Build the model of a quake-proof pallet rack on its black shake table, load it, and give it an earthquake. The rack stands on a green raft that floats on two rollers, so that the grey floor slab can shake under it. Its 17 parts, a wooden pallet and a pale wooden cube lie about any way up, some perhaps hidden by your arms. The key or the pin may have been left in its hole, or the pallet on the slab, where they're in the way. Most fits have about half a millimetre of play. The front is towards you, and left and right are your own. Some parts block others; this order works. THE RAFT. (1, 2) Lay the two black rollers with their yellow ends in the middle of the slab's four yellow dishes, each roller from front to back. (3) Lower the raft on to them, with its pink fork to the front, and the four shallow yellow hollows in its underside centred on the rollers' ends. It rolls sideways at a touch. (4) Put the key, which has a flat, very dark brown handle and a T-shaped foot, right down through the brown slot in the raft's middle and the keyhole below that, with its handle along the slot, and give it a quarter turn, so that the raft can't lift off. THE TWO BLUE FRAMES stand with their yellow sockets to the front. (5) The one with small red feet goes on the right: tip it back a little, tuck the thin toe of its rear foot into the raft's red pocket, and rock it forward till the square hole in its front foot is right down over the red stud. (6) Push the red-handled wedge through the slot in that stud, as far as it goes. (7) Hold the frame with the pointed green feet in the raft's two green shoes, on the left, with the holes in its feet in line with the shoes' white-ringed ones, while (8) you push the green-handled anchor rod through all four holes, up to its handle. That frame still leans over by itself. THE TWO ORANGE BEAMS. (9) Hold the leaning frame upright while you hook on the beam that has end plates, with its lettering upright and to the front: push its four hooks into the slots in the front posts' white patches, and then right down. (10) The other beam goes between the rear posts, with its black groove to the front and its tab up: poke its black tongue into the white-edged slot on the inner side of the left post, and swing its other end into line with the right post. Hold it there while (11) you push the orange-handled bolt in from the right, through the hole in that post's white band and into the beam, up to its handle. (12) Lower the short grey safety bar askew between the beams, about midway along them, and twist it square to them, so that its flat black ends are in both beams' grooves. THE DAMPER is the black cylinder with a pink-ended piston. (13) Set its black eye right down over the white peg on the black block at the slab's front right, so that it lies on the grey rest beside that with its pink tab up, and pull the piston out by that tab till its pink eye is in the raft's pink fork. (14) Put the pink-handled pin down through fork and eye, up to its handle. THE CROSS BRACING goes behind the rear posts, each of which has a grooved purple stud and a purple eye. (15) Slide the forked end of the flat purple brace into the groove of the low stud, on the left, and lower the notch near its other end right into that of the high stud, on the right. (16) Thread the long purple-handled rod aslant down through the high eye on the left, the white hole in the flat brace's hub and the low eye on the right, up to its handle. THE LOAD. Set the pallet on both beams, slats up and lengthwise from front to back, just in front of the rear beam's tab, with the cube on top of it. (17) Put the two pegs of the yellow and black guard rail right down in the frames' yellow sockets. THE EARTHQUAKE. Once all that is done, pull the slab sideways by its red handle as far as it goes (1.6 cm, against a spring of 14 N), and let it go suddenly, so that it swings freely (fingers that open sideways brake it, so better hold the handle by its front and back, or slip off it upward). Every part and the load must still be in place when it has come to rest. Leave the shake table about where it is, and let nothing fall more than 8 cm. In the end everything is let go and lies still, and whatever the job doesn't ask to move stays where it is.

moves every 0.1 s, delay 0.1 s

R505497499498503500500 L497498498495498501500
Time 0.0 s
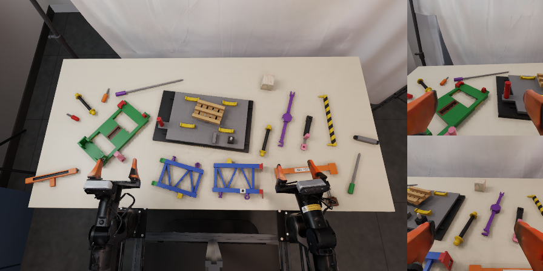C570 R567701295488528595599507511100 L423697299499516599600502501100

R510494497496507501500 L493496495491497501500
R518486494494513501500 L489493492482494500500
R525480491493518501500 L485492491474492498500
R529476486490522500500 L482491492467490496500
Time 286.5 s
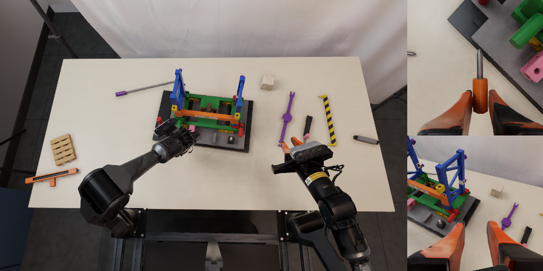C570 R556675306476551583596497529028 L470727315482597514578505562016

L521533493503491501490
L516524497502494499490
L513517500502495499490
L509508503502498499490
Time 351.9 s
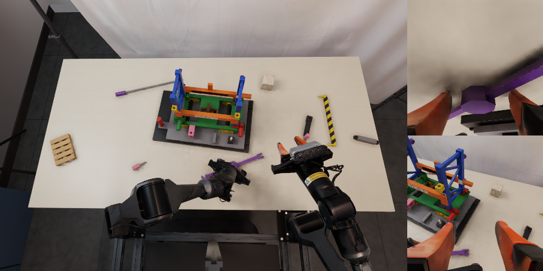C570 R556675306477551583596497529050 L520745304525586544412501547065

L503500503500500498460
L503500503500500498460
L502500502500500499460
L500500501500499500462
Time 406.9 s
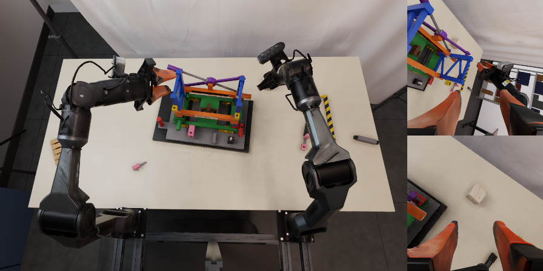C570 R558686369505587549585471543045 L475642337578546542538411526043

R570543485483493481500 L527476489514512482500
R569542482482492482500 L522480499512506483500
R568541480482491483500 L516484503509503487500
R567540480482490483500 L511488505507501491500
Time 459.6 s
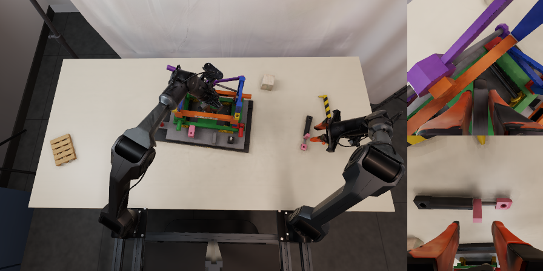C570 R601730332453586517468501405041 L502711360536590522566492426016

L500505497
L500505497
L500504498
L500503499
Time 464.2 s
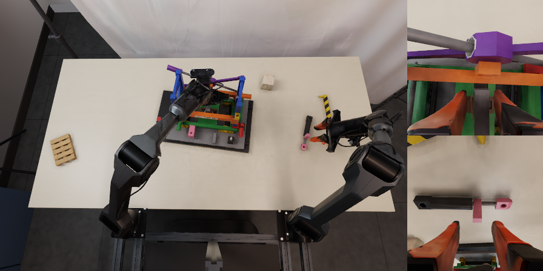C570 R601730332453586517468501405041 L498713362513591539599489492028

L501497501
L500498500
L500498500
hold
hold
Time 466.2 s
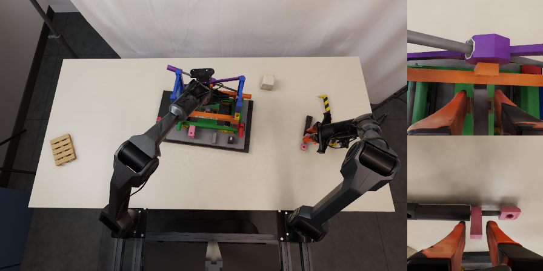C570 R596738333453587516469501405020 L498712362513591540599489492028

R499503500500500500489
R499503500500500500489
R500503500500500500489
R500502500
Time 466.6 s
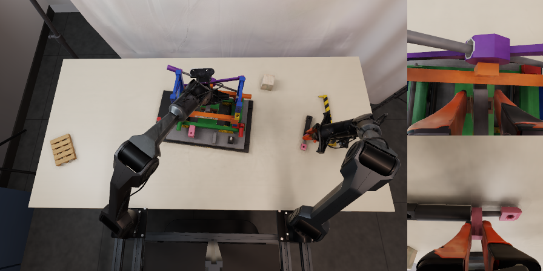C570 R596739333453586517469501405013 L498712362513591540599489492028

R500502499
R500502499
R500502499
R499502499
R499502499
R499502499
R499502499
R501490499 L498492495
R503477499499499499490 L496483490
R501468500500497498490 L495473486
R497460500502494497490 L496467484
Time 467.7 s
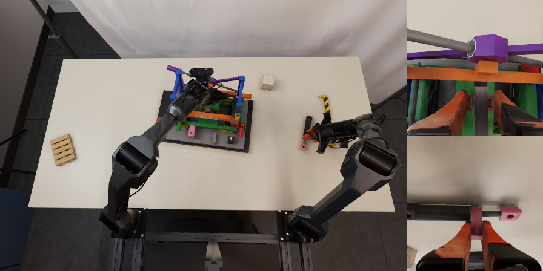C570 R595738333452587516469500405013 L497709361514590540599489492028

R488457502507483493490 L503475474497502500500
R479459502511474490490 L509483466496504499500
R470461500513463488490 L512490451493505499515
R464462497515458486490 L511495439490506500515
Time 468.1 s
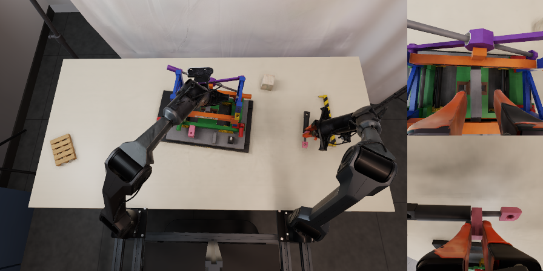C570 R591729333456589513487508401013 L498701354515591539599488490032

R462463494515455486490 L498500435487502500507
R462463492515454486490 L486503435485498499500
R463465491515454486490 L467510445483490498500
R464466489515454486490 L455515453481485498500
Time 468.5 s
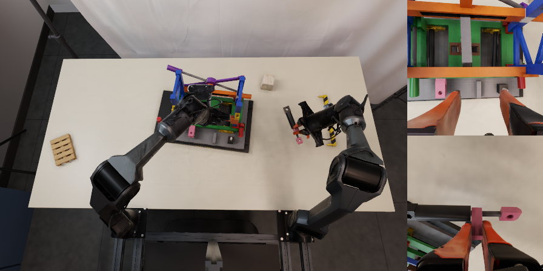C570 R577720332464593508537522410013 L497700333517595526598485489043

R464468487515454487490 L447519465481479496500
R465468486515453487490 L445520473482476495500
R466469485515452487490 L445521478483472494500
R467470484515452487490 L446522481484470493500
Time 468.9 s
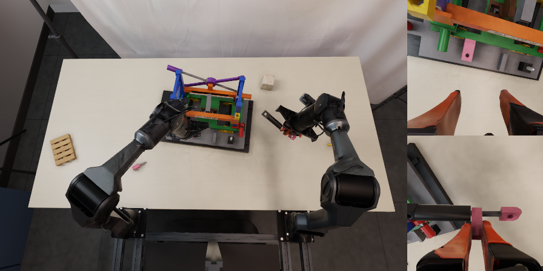C570 R564712329474596506580526445013 L480705321517598510597482514043

R468472483514452487490 L447523483486467493500
R470473482514452487490 L447523484486466493500
R471474483514452488490 L449523485487464492500
R473475484514452488490 L451523486488463492500
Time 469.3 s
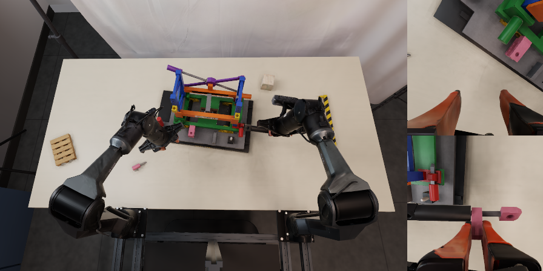C570 R552706324482598508598518499013 L461713315522598501584481551043

R473475486515452488490 L453523486489461492500
R474475487515452488490 L454524486489460492500
R474474490516452487490 L455524485490459491500
R473474493517452487490 L457524485491458492500
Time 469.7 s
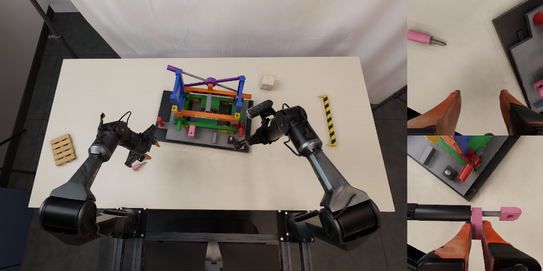C570 R541702319488598513585504553013 L445720311530595500552484584043

R474475495516453487490 L459523484492457492500
R473475497516453488490 L460523484492457493500
R472478500516453487490 L465523484493460493500
R472481501515453487490 L469522485493463494500
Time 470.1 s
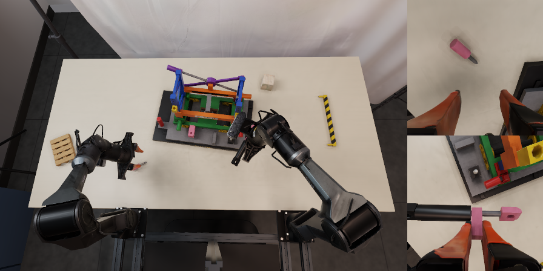C570 R533699315493598518550488586013 L433727307535593506512489599043

R472483504515453486490 L475520487494469495500
R471485507514453485490 L480519488495474496500
R469488510514454484490 L487515491495483497500
R468490513514454483490 L493513492495489497500
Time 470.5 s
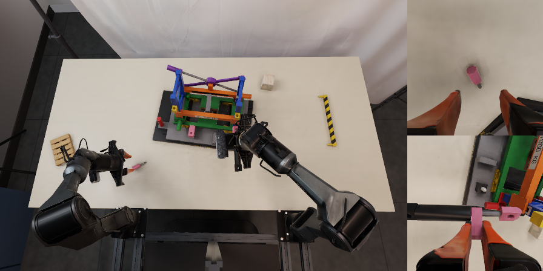C570 R523698314497596527488473596013 L422733303535592516472493596043

R466493517514455481490 L497508495496495498500
R465495520513455480490 L500506496497497498500
R465500524513456479490 L502505496497498498500
R465504526512457479490 L502505496497498498500
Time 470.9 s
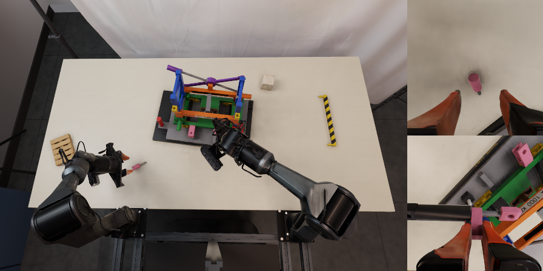C570 R512701317502593536436474572013 L420735302535592517467495594043

R468509530511461479490 L502504496498499498500
R469512532511464479490 L502504497498499498500
R475514532510470482490 L502503497
R479514531509475485490 L502502498
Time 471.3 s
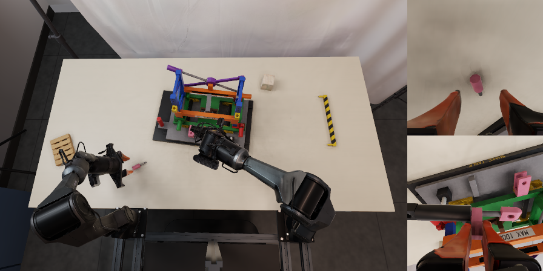C570 R502710325507589544407490535013 L420735302536592516466497594043

R487516524506484490490
R493517517505491494490
R496513510503496498490
R497509506
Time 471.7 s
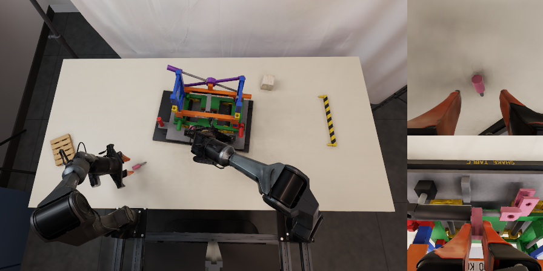C570 R498720330510587548401502517013 L421736301536592516466497594043

R498500504
R499494504503501502490
R499494505502501502490
R499494505502501502490
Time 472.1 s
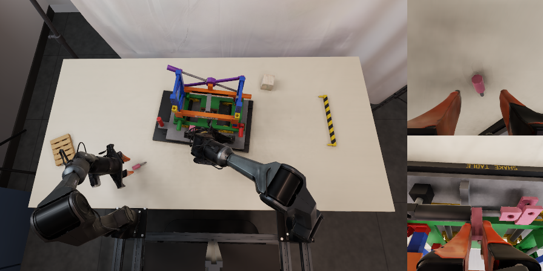C570 R498722330510587548401503515013 L421736301536592516466497594043

R499493505502501502490
R499493505502501503490
R499494504502501502490
R499494504502501502490
R500495503
R500495502
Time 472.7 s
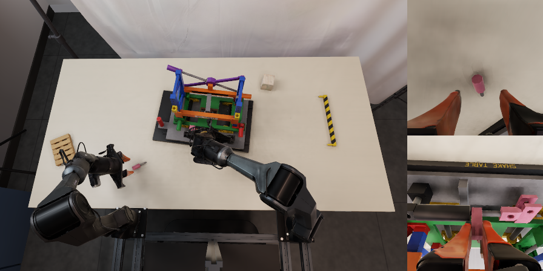C570 R498722331509587549401502515013 L421736301536592516466497594043

R500496502
R501496500
R501496500
R501497500
R501497500
R500498500
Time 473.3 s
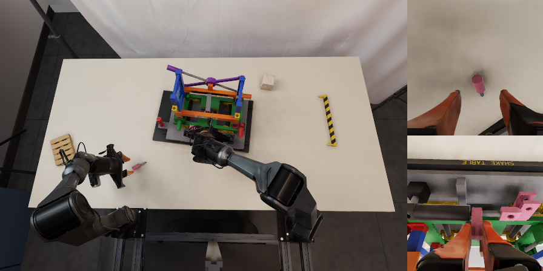C570 R497722331508586549401501516013 L421736301536592516466497594043

hold
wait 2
R500501501499500501490
R500502502498501501490
R500504501
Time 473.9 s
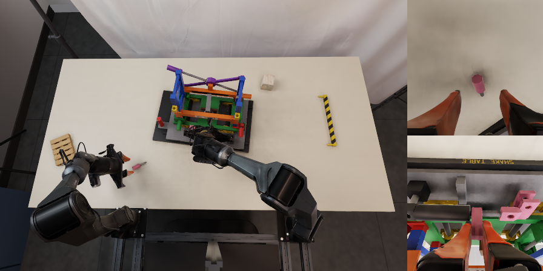C570 R497721331508586550401500516013 L421736301536592516466497594043

R500505500498500500490
R499505499
R499505499
R499505499
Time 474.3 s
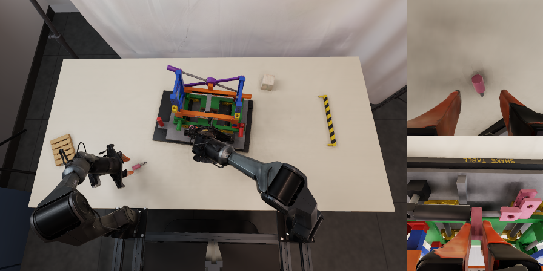C570 R498721332508587549401500516013 L421736301536592516466497594043

R499505499
R499505499
R499505500
R499504500
R500502501
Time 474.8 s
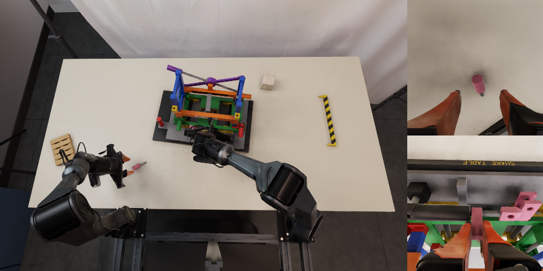C570 R498722331508587548401501516013 L421736301536592516466497594043

R500501500
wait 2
R501505499500500499490
R502509498501499498490
R501512498
R501513497
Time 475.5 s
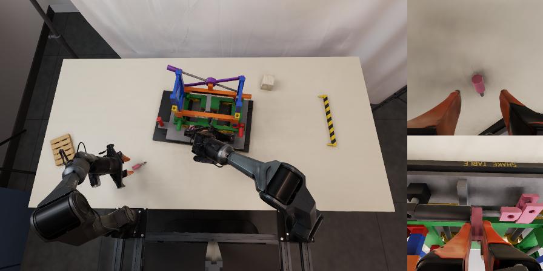C570 R498723331509587548401501516013 L421736301536592516466497594043

R500511498500500499490
R500509500500500500490
R500506500
R500503499
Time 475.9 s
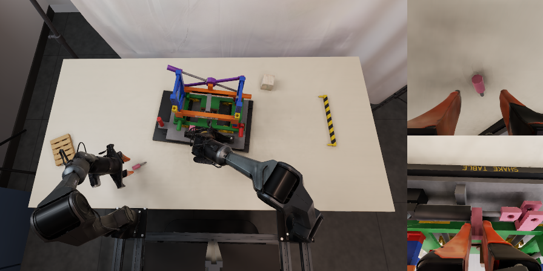C570 R497726331509587548401502516013 L421736301536592516466497594043

R501502499
R501502499
R501502499
hold
hold
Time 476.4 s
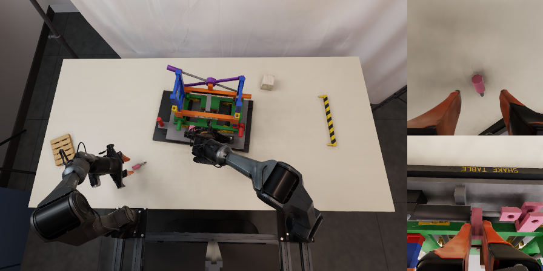C570 R497727332509587548401501516013 L421736301536592516466497594043

hold
hold
R500500499500500500514
R500500499500500500506
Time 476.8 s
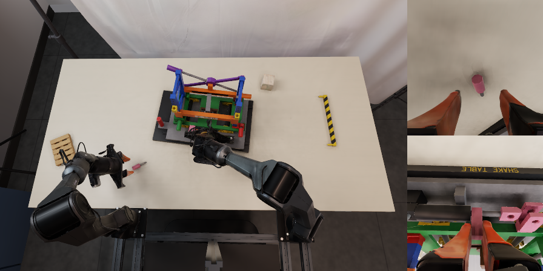C570 R497727332509587549401501516014 L421736301536592516466497594043

hold
hold
hold
hold
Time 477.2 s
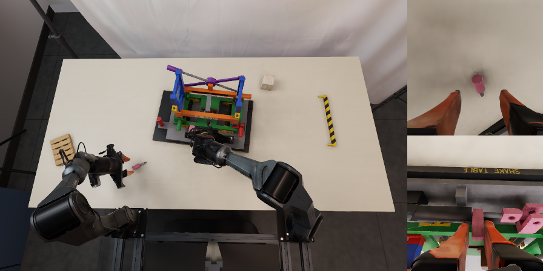C570 R498727331509587549401502516018 L421736301536592516466497594043

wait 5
R497498500
R493498500499501500500
R491497500
R489498501
R491501500
R490502500498500499500
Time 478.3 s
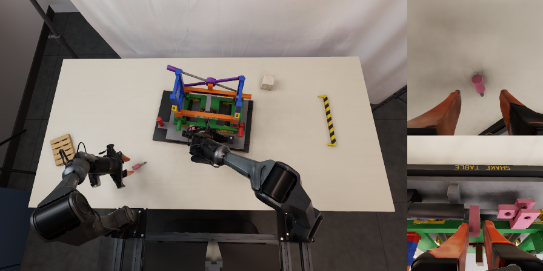C570 R495726332508587549401500517018 L421736301536592516466497594043

R490502500
R490501500
R491502500499499500500
R491503501
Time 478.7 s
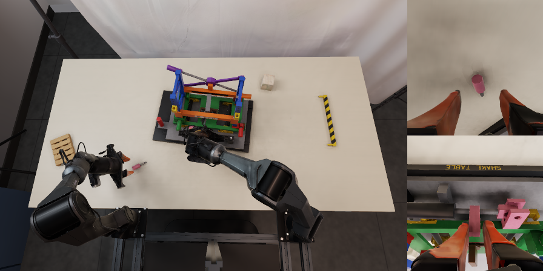C570 R492726332508587548401500517018 L421736301536592516466497594043

R493503501
R495503500
R498503499
R499503499
